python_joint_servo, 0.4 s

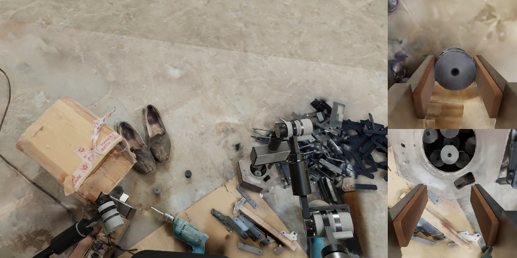R joints 149 -87 -107 -56 17 118 -1, 563 -305 177, -10 -2 -100, 24 -97 0, 37. L joints -93 -81 144 -114 -3 102 -32, 376 281 58, 14 -5 -99, -39 -92 -1, 30. Camera 79 -25 1445, 45 2 -89, 7 -100 1
right.servo_j([2.593, -1.516, -1.863, -0.975, 0.296, 2.059, -0.013])
right.gripper.move(0.037)
left.servo_j([-1.621, -1.422, 2.508, -1.992, -0.049, 1.781, -0.560])
left.gripper.move(0.030)

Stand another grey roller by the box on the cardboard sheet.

left.servo_j([-1.736, -1.557, 2.543, -1.913, -0.073, 1.862, -0.529])
left.gripper.move(0.019)
